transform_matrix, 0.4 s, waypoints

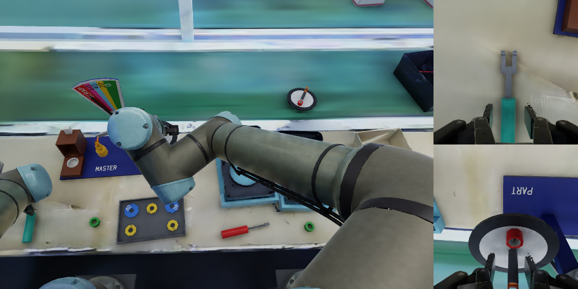R 440 142 171, 55 4 -83, -7 100 0, 40. L 242 525 53, 0 0 -100, 19 -98 0, 43. Camera 4 1 799, 53 -5 -85, -3 -100 4
right matrix: -0.831 -0.070 0.552 0.440 -0.059 0.998 0.037 0.142 -0.553 -0.002 -0.833 0.171; gripper: 0.040
left matrix: 0.982 0.189 -0.001 0.242 0.189 -0.982 -0.005 0.525 -0.002 0.004 -1.000 0.053; gripper: 0.043

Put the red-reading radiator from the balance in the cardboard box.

right matrix: -0.831 -0.070 0.552 0.429 -0.058 0.998 0.038 0.140 -0.553 0.000 -0.833 0.188
left matrix: 0.982 0.190 -0.002 0.241 0.190 -0.982 -0.004 0.525 -0.003 0.004 -1.000 0.053; gripper: 0.042
